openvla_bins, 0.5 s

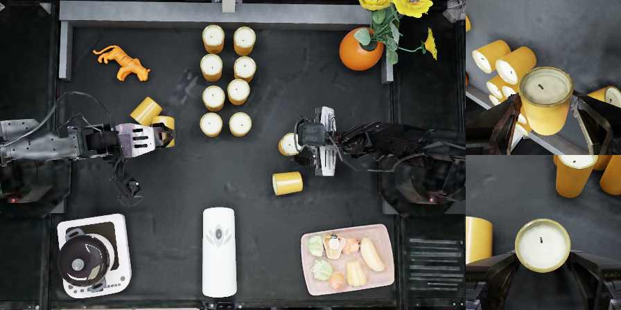R 142 -24 834, -68 5 73, 2 -100 8, 49. L -157 -43 754, 55 -11 83, -83 3 55, 49. Camera 856, 3 -7 -100

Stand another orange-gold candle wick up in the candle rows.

128 128 128 127 127 128 31 147 134 123 87 170 86 26
